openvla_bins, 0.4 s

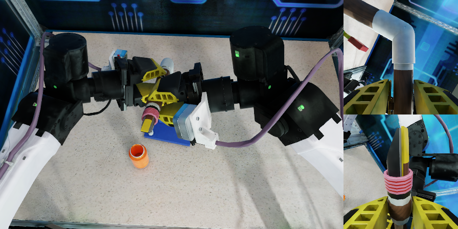R -27 -19 474, -96 13 24, -25 -78 -57, 28. L -25 -71 550, 92 -15 36, 11 -78 -61, 30. Camera 826, 1 -43 -90

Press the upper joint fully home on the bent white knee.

128 127 129 127 128 128 0 128 128 128 129 128 128 0
